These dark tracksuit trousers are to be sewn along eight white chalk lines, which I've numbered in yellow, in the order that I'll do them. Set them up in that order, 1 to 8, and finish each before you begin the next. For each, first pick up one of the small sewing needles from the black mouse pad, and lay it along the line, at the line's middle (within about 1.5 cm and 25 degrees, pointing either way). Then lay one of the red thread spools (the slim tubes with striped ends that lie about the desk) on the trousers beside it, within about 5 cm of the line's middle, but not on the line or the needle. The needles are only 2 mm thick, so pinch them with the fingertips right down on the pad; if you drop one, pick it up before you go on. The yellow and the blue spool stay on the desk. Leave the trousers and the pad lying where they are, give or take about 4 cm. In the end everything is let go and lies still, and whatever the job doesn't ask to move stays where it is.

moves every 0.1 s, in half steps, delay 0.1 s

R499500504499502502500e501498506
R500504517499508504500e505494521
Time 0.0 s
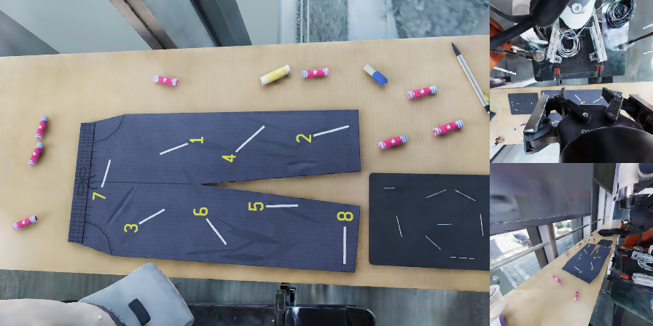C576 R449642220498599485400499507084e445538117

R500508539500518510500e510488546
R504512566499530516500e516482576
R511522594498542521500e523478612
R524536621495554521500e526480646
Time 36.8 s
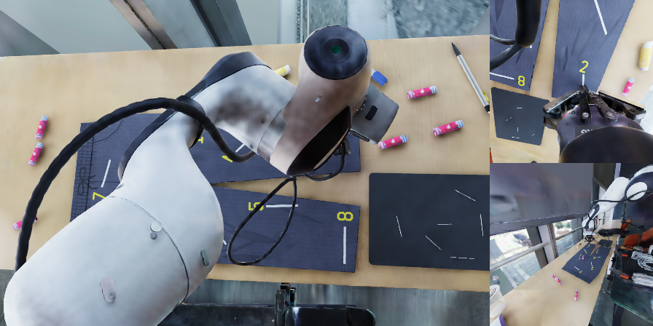C576 R501709303500600500477500597001e448585215

R507512505500500500512
R513494506501500498510
R517478511
R545462523505498496523
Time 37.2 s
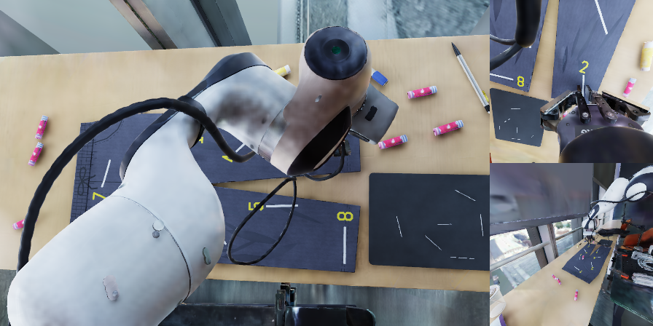C576 R502710304500600500477500597012e448585215

R572446532506496495524
R613448543510494492522
R645456553513492492513
R664478559514490490505
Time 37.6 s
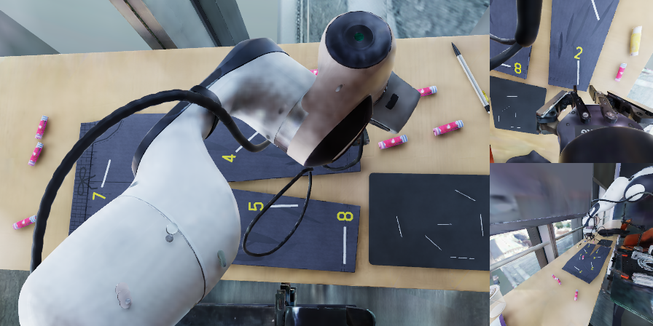C576 R511703309501600505478496597034e452586215

R667502564512488489500
R643528564510488490500
R617544563510488490500
R579552554507488490500
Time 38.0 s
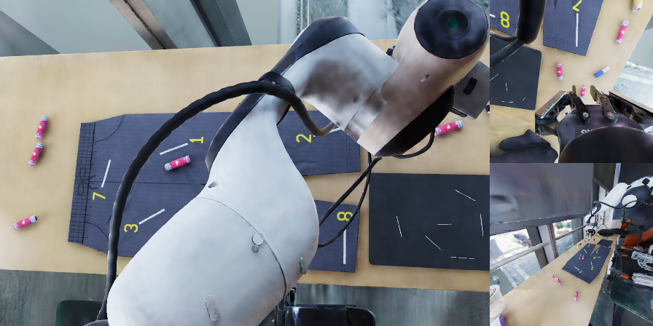C576 R535699315505599512476490597036e465594216

R549554546505490493500
R522542535502490494500
R508526527501492496500
R501514520499492497500
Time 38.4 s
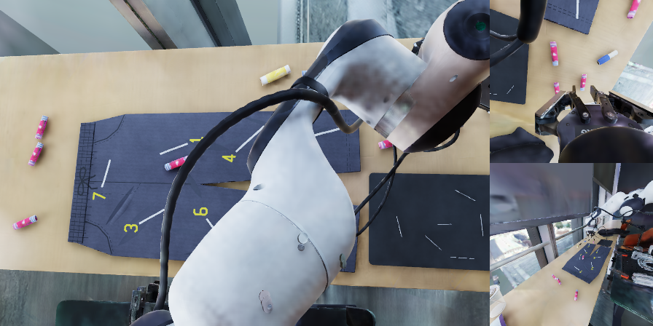C576 R544705319507599514474488596036e472605216

R499508516499494497500
R500506510
R503508507
R502510504
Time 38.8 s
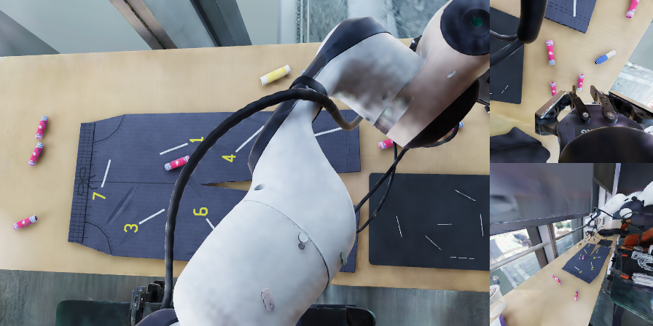C576 R543705321507599515472488595036e473607216

R503508502
R503504499
hold
R502498497
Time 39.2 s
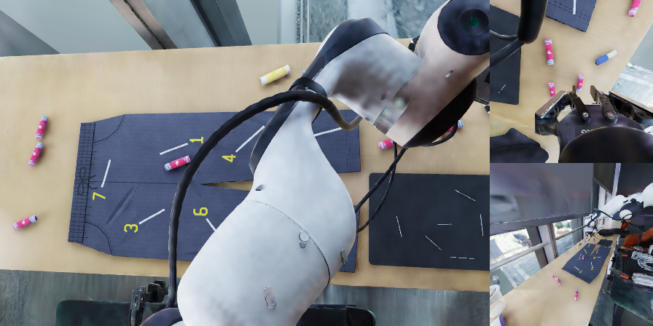C576 R543707321508599515471488595036e473609216

R502496497
hold
hold
hold
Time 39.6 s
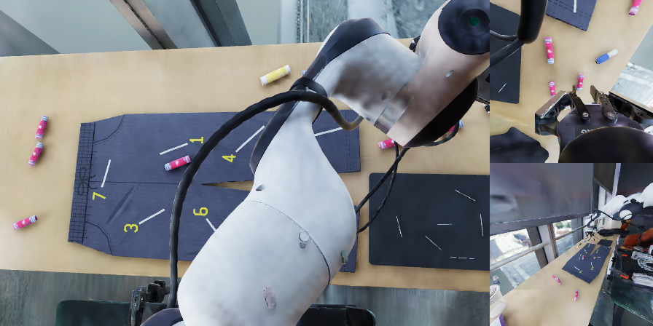C576 R544706321508599515471488595036e474610216

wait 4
R494514498501508503500
R491530499501516503500
R491538499501518506500
R490544500502518504500
R494534505502514504500
R495524511503512502500
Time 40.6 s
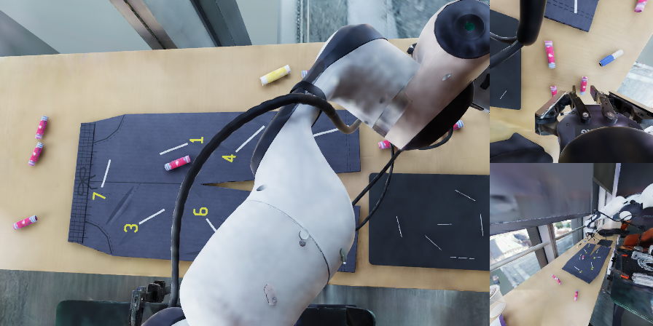C576 R543711319508599512476490597036e473611216

R497514515506508502500
R498508513506508502500
R501506513506506502500
R500506514506506502500
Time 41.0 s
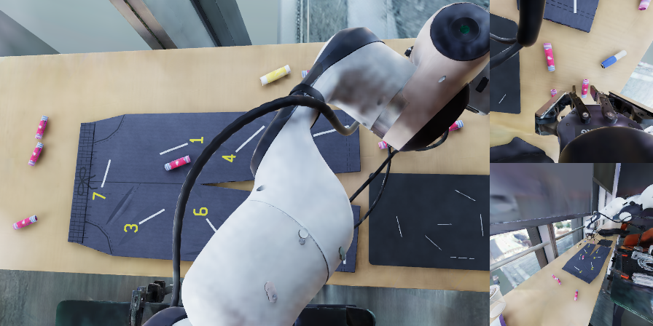C576 R543712319508599512477490597036e473612217

R500506514506506502464
R501506513506506502464
R501506513504506501466
R503506509504504501475
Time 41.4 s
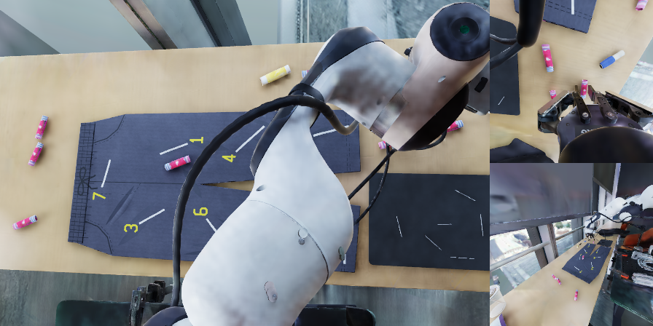C576 R542712320507599513479489597020e474613217

R504504508503502499484
R504504505503500499487
R503494502501500498487
R502482501501500498487
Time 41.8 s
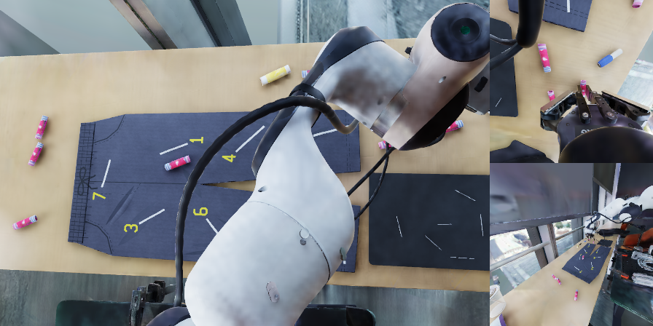C576 R543712321507599514480488597013e474614216

R500466500
R498450496
R496452495
R494460491
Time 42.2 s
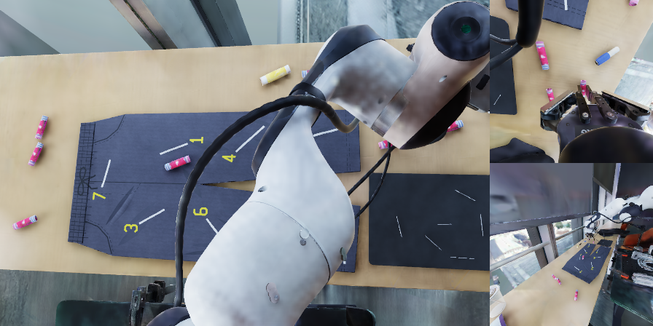C576 R544710323508598516480486597013e474613216

R492474487
R491484482493500503490
R489486480493500503490
R489488480493500503490
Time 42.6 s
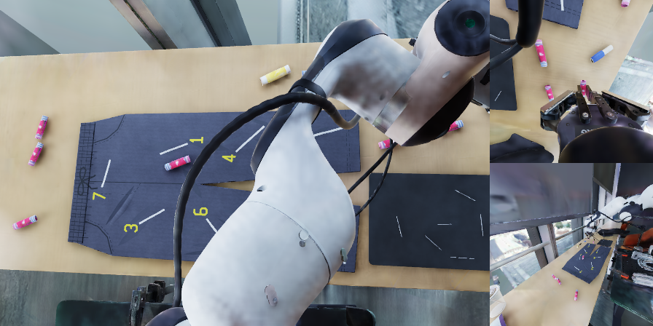C576 R544708323509598517480485597013e474612216

R490488479493500503490
R492492480493500503490
R494496481
R497500486
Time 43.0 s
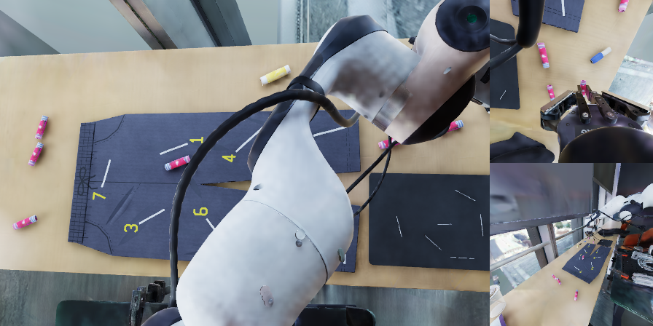C576 R543706322508599515480487597012e473610216

R500504490
R501504496
R503504499
R503502502
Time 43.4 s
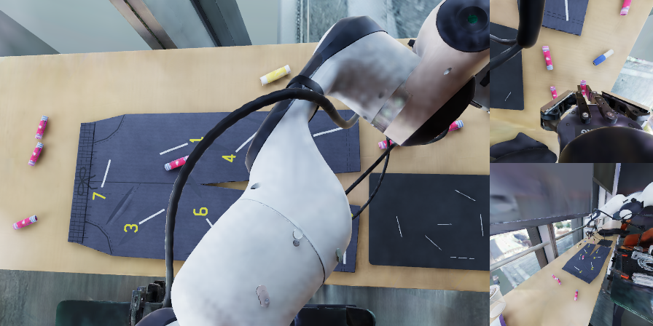C576 R542706320507599513481488597012e473608217

R504500505
R504500505
R504500505
R504500505
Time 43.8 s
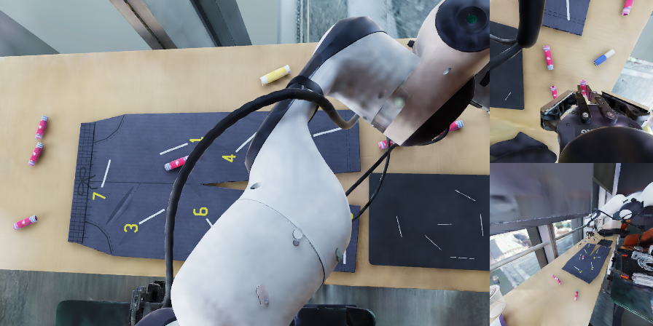C576 R542706320507599513480489597012e472608217

R504500505
R504500505
R504500505
R494490501
R486480495
R456472475496498502490
R425468454493498503490
R387474428489498505490
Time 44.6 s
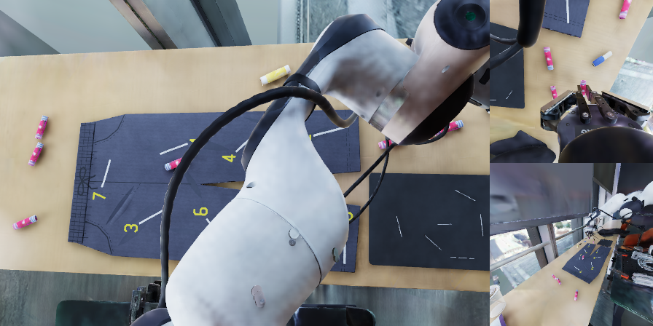C576 R541704320507599513479489597012e470605217

R359478406485498507490
R344492388484498509490
R342500380484498509490
R367512387485498507490
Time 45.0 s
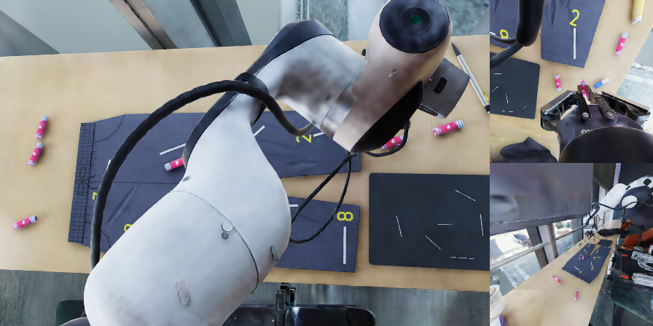C576 R522702312504600507477494597012e458592216

R392520399489500505490
R428524421493500503490
R454524440
R477522460499502502490
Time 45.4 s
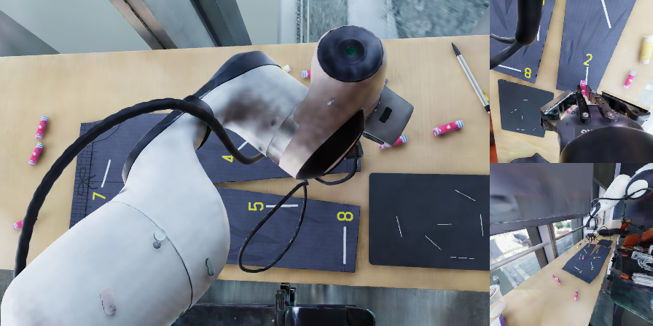C576 R505706301501600500476500597012e448582214

R488518475
R495510487
R497502493
hold
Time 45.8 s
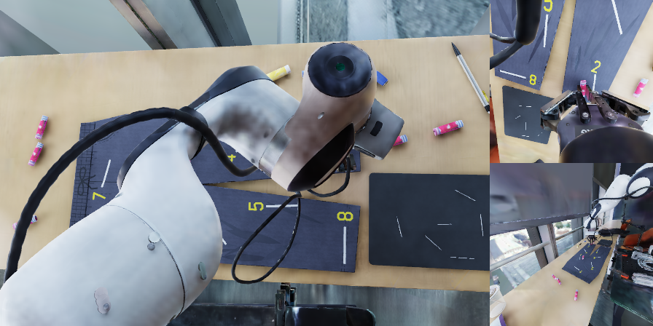C576 R503710296500600498475502597012e447582214

hold
R497496501
R497496501
R497496501
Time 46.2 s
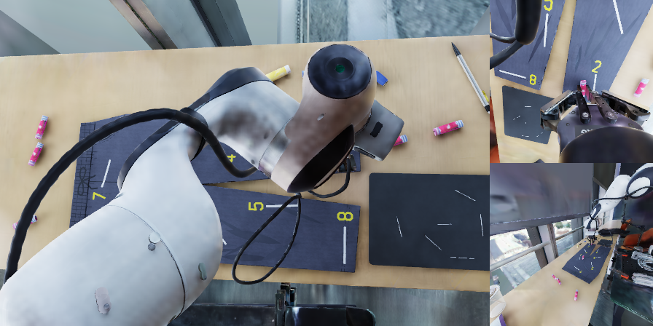C576 R504710296501600498475502597012e447581214

R496496499
hold
hold
hold
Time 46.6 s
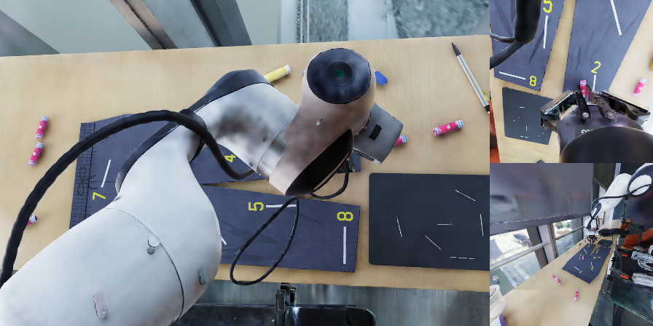C576 R503709296500600500476500597012e447580213

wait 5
R501508503
R502512504
R503516502
R503518502
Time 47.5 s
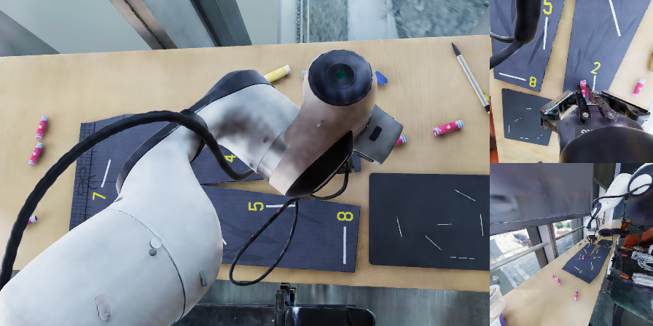C576 R503709296499600500476500597012e447580213

R506516502499500497515
R506514502499500497515
R506498502499500497515
R506484502498500499507
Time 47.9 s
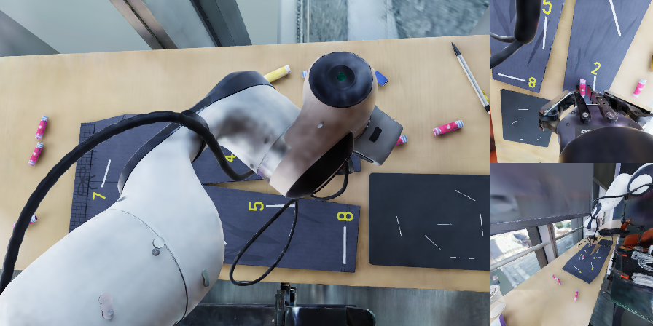C576 R502710296499600500477499597023e447580213

R511472498
R517462492498502499500
R544456467498504499500
R566454443496508499500
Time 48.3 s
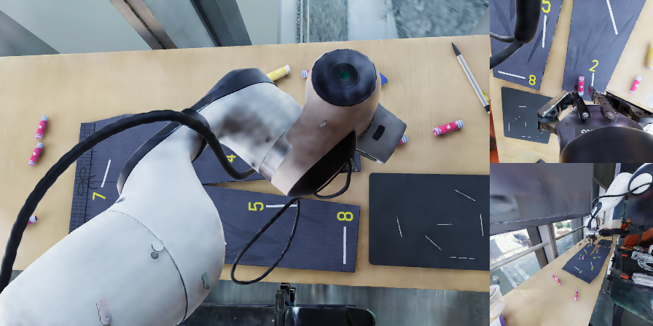C576 R505706297500600502478498597027e448578212

R596462413494512501493
R617470393494514501493
R629482382496516502494
R630490381496516502500
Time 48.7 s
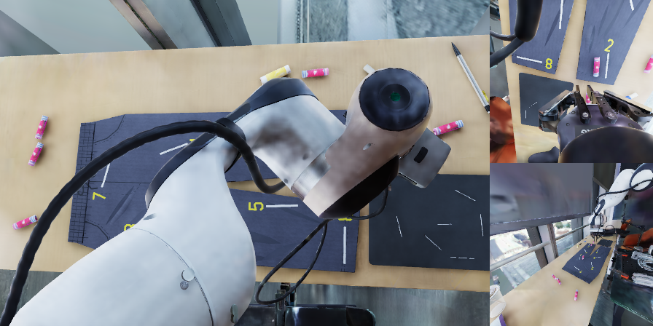C576 R522702284501600501484499599019e454574209

R624500389498516503500
R620508398499516502500
R601516416499514502500
R588522432500512500500
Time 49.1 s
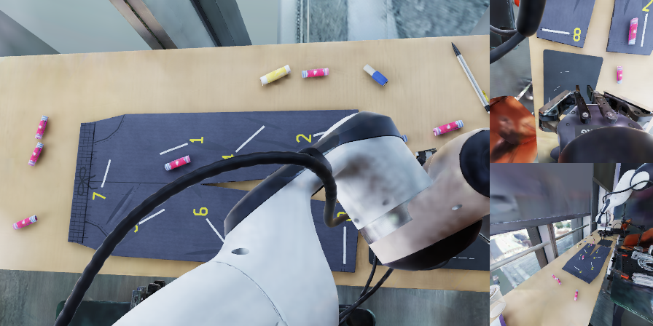C576 R540703269500600500492500600019e462573207

R561528457498508499500
R540534477
R522530493
R513524506
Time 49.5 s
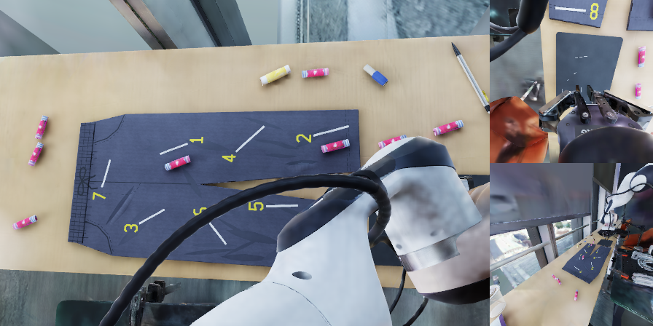C576 R549705260498600501497499600019e467574206

R510516510
R512510511
R513508509
R513506509
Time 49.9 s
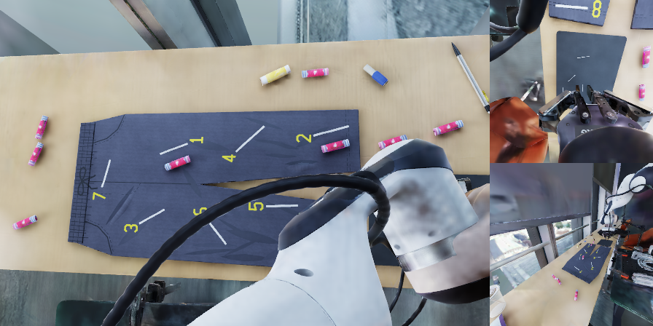C576 R549707260498600500496500600019e467575207

R513506509
R512506508
R509504504
R507502500
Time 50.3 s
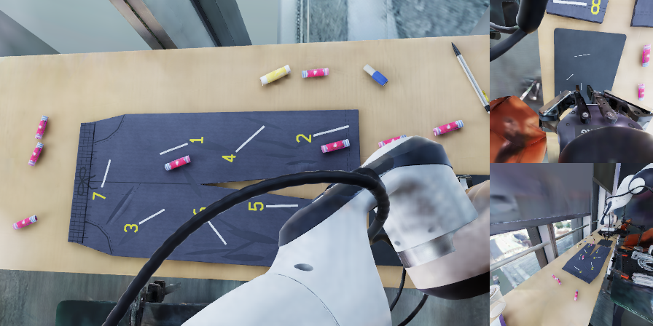C576 R550708261499600500496500600019e468576207

hold
hold
R496496499
R494496498
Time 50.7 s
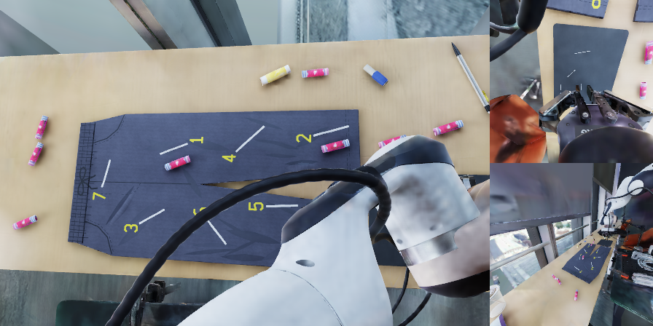C576 R551708261500600500496500600020e468577208

R494498498
R494498498
R494498498
R494498498
R494498498
R494498498
R497498498
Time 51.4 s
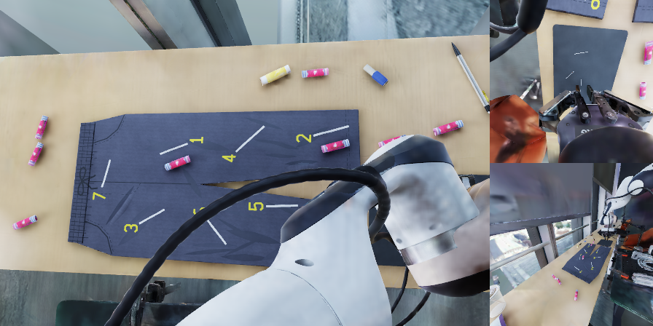C576 R551708261500600500496500600020e468577208

R497498498
R498498496
hold
R497508498
R496520499
R496530499
R496538499
R498538499
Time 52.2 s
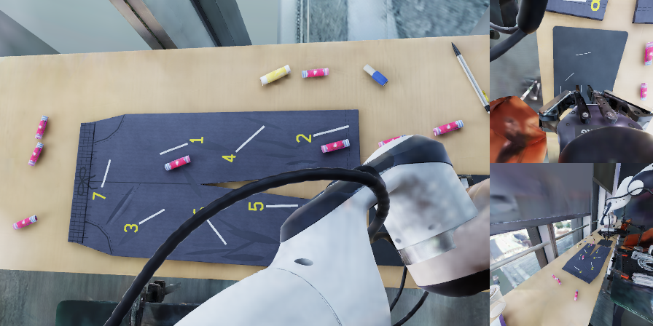C576 R550709261499600499497501600020e468577208

R502534501
R508526503
R510520507
R512516508
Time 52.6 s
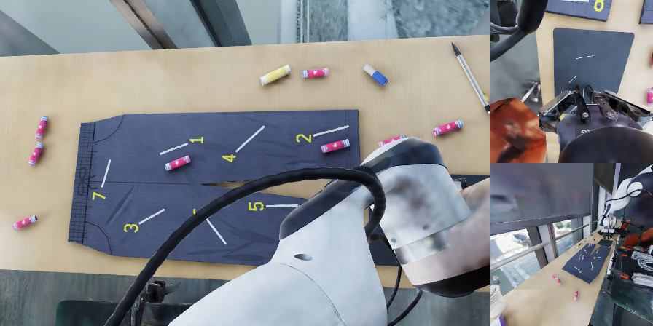C576 R548712260498600498497502600020e467579209

R513516509
R513514509
R513514509
R513514509503498495480
R513514509503498495480
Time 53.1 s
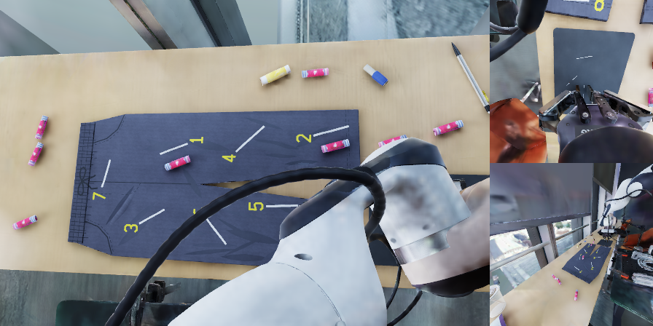C576 R548712260498600498497502600019e468579209

R512514508502498497482
R509514501501498498491
R508500503
R506486502
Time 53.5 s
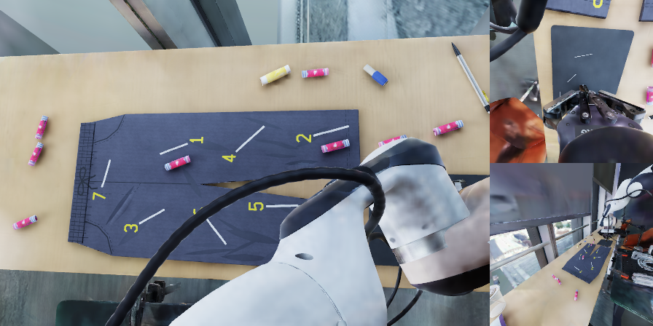C576 R549713261500600499497501600001e468579209

R504468501
R504450501
R503450499
R498456496
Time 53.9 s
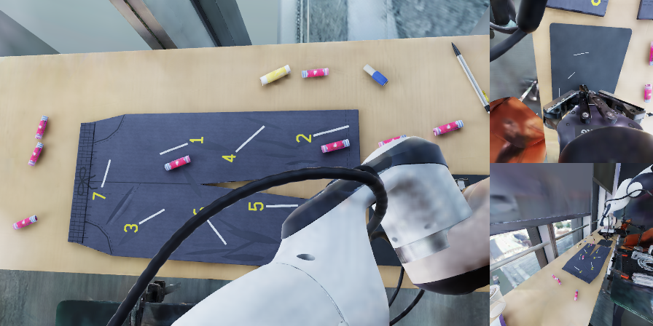C576 R550711262500600500498500600001e468579209

R493464493
R488472489
R486476488
R486480488
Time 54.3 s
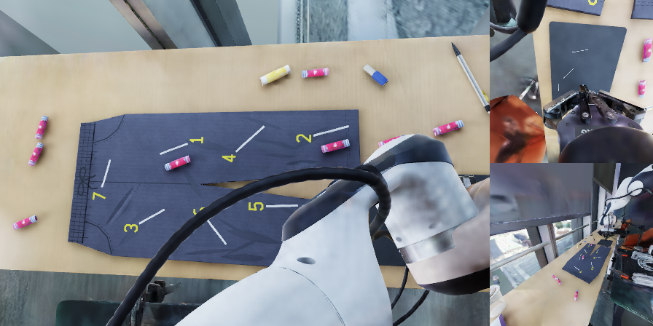C576 R552708262501600501497499600001e468577208

R488484489
R490490490
R493496493
R498500496
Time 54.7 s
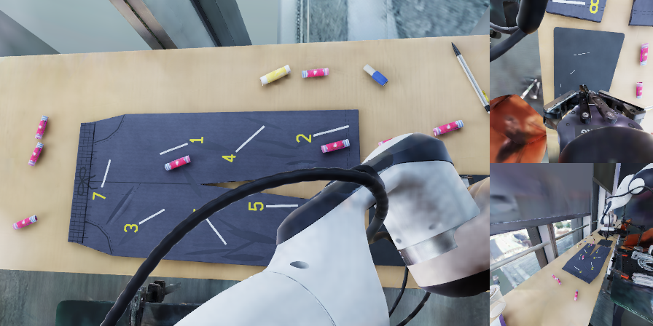C576 R550706261500600500496500600001e467576207

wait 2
R503502502
R502502504
R502502504
R502502504
R503502502
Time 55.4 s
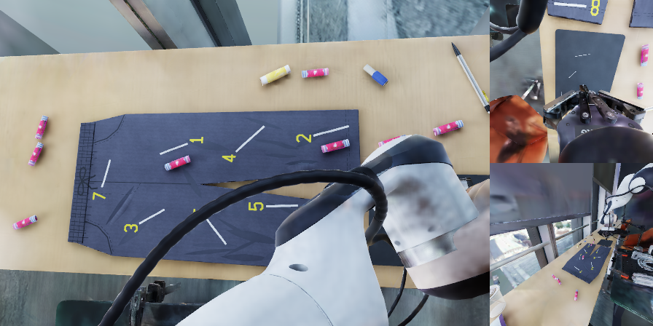C576 R549706261500600499496500600001e467575207

R503502502
R503502502
R493492503
R483480503
R444468503501494498500
R408460500500492500500
R361458497502488501500
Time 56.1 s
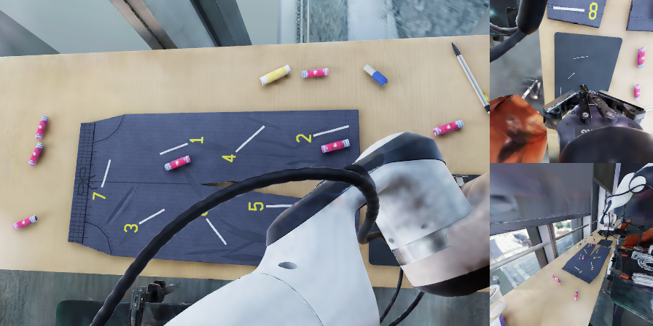C576 R547704262500600499495501600001e464573207

R330458493503484499500
R314464489503482499500
R308468483503482499500
R311474479503484499500
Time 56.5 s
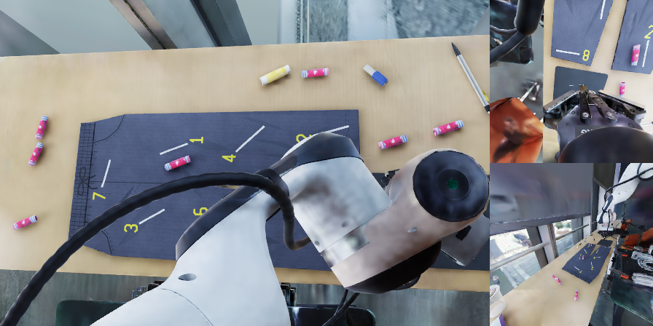C576 R523700264500600498487502599001e452564202

R315476480504484501500
R319480481506484499500
R323482483506482499500
R324486484506482499500
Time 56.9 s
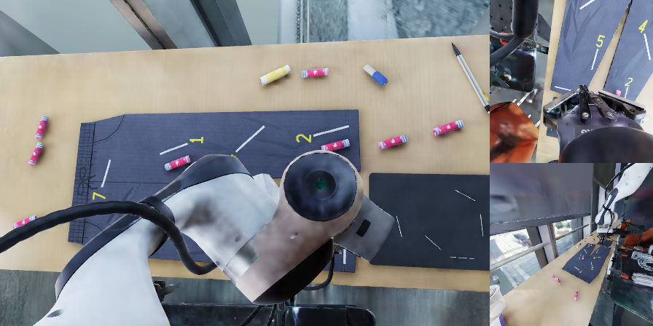C576 R493698263500600498477502597001e440556194

R327488488504482501500
R327494491504484501500
R328496494504484501500
R328502496506484499500
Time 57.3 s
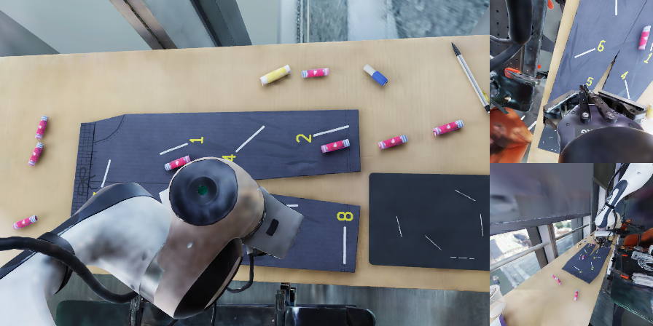C576 R465698262500600497468502595001e432551187

R330506497506484499500
R333514500506484499500
R338522503506484499500
R364528504506486499500
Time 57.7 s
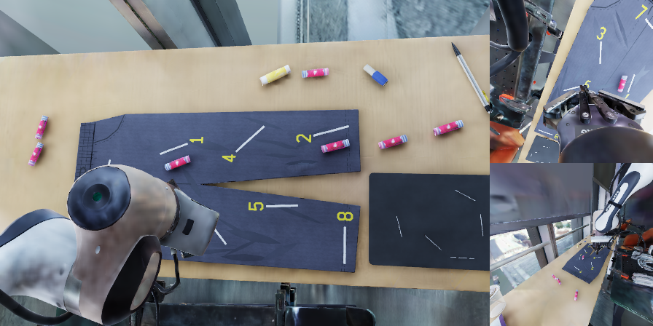C576 R437700261500600498459502591001e424551183

R391536508506490499500
R428542514504494498500
R452544521
R476542525504500498500
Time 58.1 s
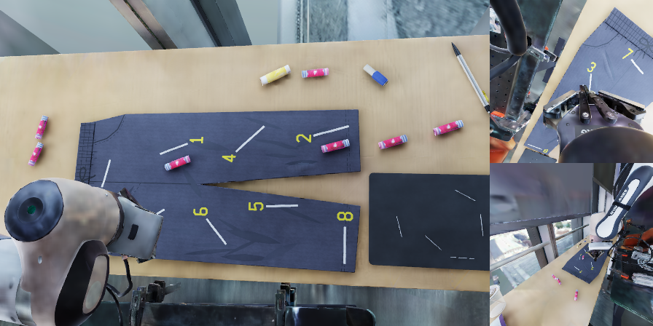C576 R418704258500600498452502588001e418552182

R487540525
R496530524
R499522523
R501514523
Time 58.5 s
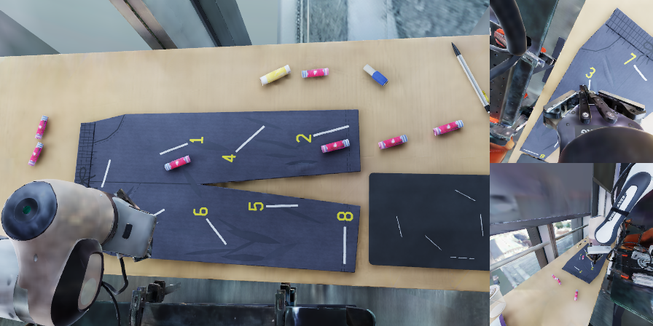C576 R416708259501600498452502588001e415555184

R501510523
R500508522
R501508520
R502508518
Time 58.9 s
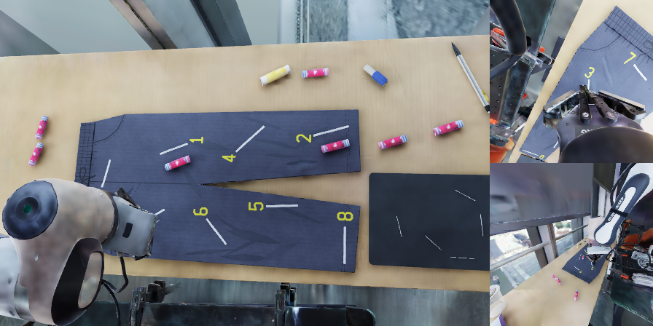C576 R415708260501600499453502588001e414556185

R502508511
R503504507
hold
hold
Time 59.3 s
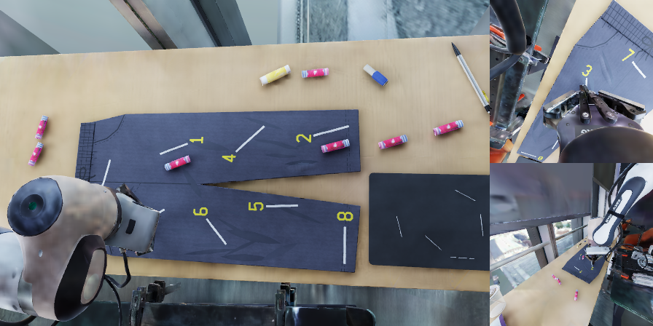C576 R416709262501600500453500588001e414557186

hold
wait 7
R492502512499498502500
R486506524499496502500
R486510520
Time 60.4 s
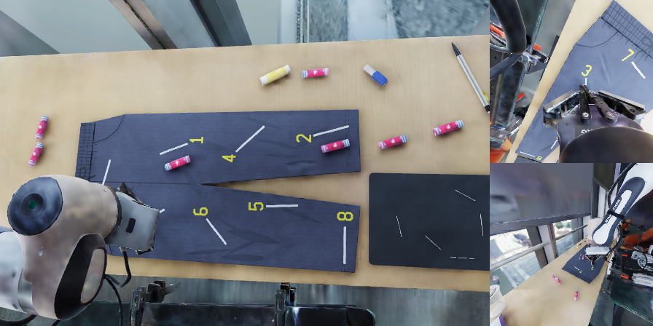C576 R415709262500600500452500588001e414557186

R493514510
R500516500498498499514
R504514498498498499512
R498498499498492499510
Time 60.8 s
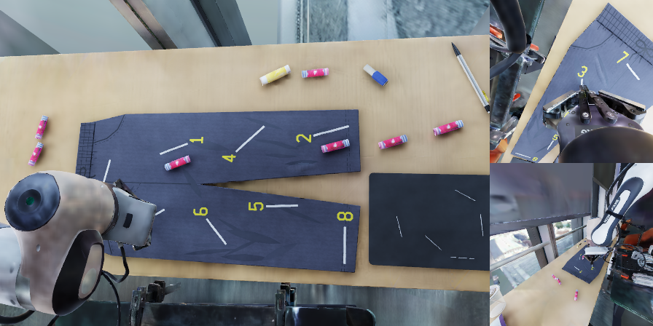C576 R414710264500600501451499587006e414558187

R493484500498486499500
R476472500498466499523
R458460498498446499524
R438458492497422498522
